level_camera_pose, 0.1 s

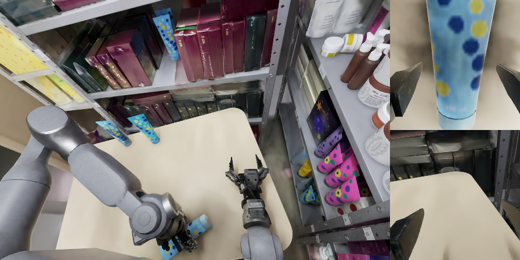R 42 640 272, -1 26 96, 100 -1 1, 88. L -179 704 34, 6 100 -7, -46 9 89, 82. Camera 728, -19 82 54, 97 23 0
R511660318499526596600499501088 L455676258506600493454509589082

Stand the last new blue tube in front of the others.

L455677258507599492454510588041
